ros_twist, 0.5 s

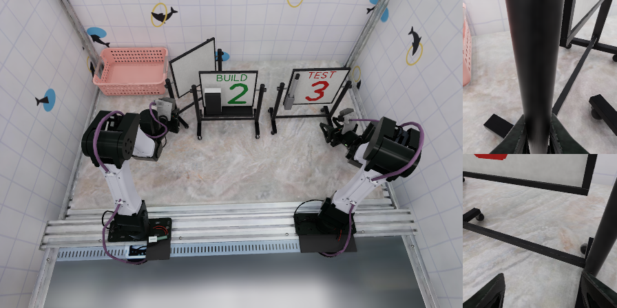R 364 -376 78, 87 41 -28, 42 -91 -2, 59. L 443 211 73, 90 -33 -28, -35 -94 0, 16. Camera -200 29 881, 48 -3 -88, -4 -100 2

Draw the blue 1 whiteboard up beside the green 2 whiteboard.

right_twist: {linear: {x: 0.000, y: 0.000, z: 0.000}, angular: {x: 0.00, y: 0.00, z: 0.00}}
right_gripper: {position: 0.058}
left_twist: {linear: {x: -0.121, y: 0.009, z: -0.001}, angular: {x: 0.02, y: 0.00, z: 0.59}}
left_gripper: {position: 0.000}
